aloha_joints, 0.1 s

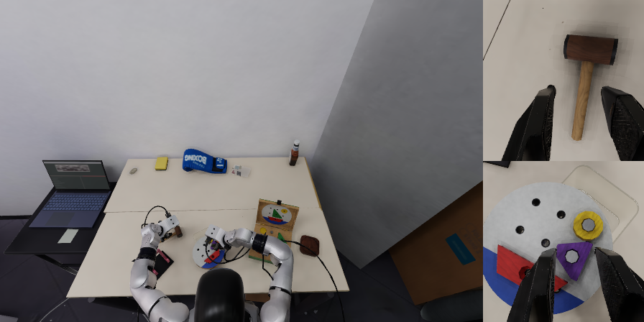R joints -90 -35 70 3 87 53 -1, 304 65 116, 24 59 -77, 93 -37 0, 30. L joints -60 60 -45 39 -10 24 -56, 384 294 72, 43 -12 -89, -77 -56 -30, 35. Camera -62 -44 1023, 69 -2 -73, -3 -100 0
[-1.051, 1.041, -0.792, 0.677, -0.174, 0.428, -0.985, 0.43, -1.575, -0.603, 1.215, 0.051, 1.519, 0.930, -0.021, 0.37]

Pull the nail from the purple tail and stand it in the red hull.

[-1.051, 1.040, -0.798, 0.682, -0.169, 0.428, -0.983, 0.44, -1.575, -0.603, 1.215, 0.051, 1.519, 0.930, -0.021, 0.36]
